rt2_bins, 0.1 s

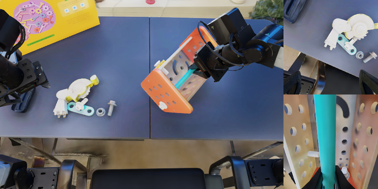R 303 -135 149, 36 39 -85, -58 -62 -53, 15. L 209 336 191, 16 -5 -99, 46 -88 12, 80. Camera -71 52 670, 48 -3 -88, -4 -100 1

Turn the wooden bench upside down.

0 122 125 129 118 133 147 255 128 128 128 128 128 128 48
